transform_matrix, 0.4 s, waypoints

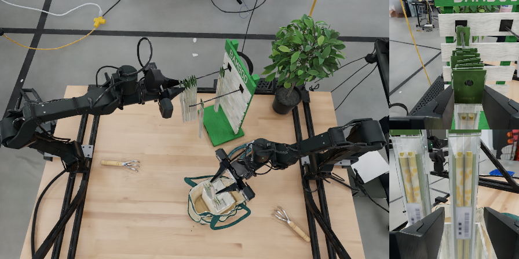R -108 -63 190, -55 83 -13, 83 55 -1, 35. L 190 59 313, 39 -89 -23, -92 -40 0, 23. Camera -292 1 1032, 42 1 -91, 3 -100 0
right matrix: -0.064 0.833 -0.549 -0.108 0.113 0.553 0.826 -0.063 0.992 -0.009 -0.130 0.190; gripper: 0.035
left matrix: 0.095 -0.918 0.386 0.190 -0.207 -0.397 -0.894 0.059 0.974 0.005 -0.228 0.313; gripper: 0.023

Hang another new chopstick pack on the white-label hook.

right matrix: -0.064 0.833 -0.550 -0.108 0.113 0.553 0.825 -0.063 0.992 -0.009 -0.129 0.190; gripper: 0.013
left matrix: 0.094 -0.917 0.386 0.191 -0.202 -0.398 -0.895 0.058 0.975 0.007 -0.222 0.314; gripper: 0.012
